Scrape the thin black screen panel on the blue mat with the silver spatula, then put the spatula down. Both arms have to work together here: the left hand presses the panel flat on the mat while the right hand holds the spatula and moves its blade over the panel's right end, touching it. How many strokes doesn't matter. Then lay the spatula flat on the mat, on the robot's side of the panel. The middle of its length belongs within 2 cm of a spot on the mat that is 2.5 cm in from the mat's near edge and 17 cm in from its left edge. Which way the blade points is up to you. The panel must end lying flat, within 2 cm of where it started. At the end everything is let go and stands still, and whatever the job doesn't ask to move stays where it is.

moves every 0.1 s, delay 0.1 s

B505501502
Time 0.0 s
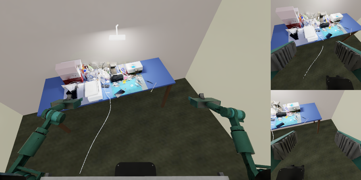C552 R613689379498567575600500503080e618642252 L383692376501566575600498501080e381642249 E500552

L499496502 B510501504
L499496503 B515501505
L499497502 B518501505
L500497502 B518502506
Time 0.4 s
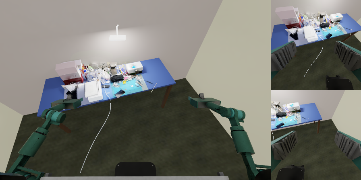C552 R613689379498567575600500503080e618642252 L384692375501567575600498501080e381642249 E500552

L500498502 B518502506
B518502506
B519502506
B519502506
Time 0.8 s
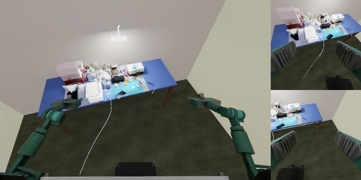C552 R613689379498567575600500503080e618642252 L383692375501567575600498501080e381642249 E500552

B519502507
B519503507
B518503507
B518503506
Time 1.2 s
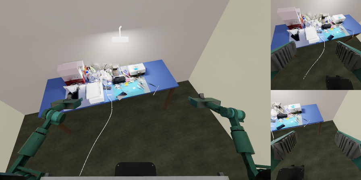C552 R613689379498567575600500503080e618642252 L383692375501567575600498501080e381642249 E500552

B518502506
B519502506
B519502506
B519502507
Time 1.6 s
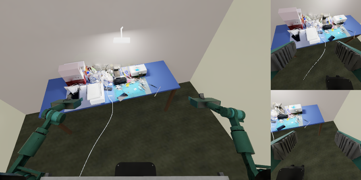C552 R613689379498567575600500503080e618642252 L383692375501567575600498501080e381642249 E500552

B519502507
B518502507
B518502506
B518503506
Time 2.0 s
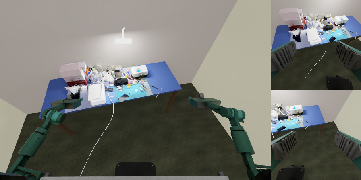C552 R613689379498567575600500503080e618642252 L383692375501566575600498501080e381642249 E500552

B518503506
B519503506
B519502507
B519502507
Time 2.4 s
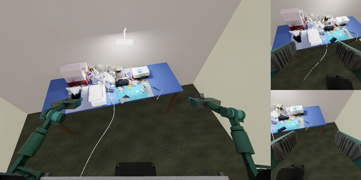C552 R613689379498567575600500503080e618642252 L383692375501566575600498501080e381642249 E500552

B519502507
B519502507
B518502506
B518502506
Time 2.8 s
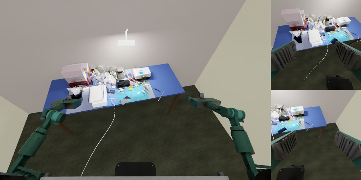C552 R613689379498567575600500503080e618642252 L383692375501566575600498501080e381642249 E500552

B518502506
B519502506
B519502507
B519503507
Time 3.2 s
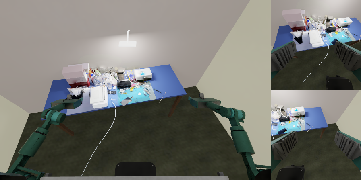C552 R613689379498567575600500503080e618642252 L383692375501566575600498501080e381642249 E500552

B519503506
B519503506
B518502506
B518502506
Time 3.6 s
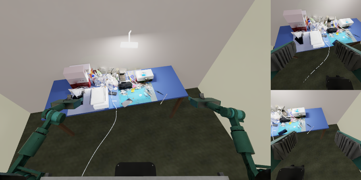C552 R613689379498567575600500503080e618642252 L383692375501566575600498501080e381642249 E500552

B518502507
B519502507
B519502507
B519502506
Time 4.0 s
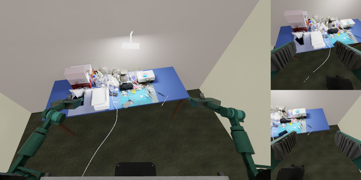C552 R613689379498567575600500503080e618642252 L383692375501566575600498501080e381642249 E500552

B519502506
B519502506
B519502506
B518502507
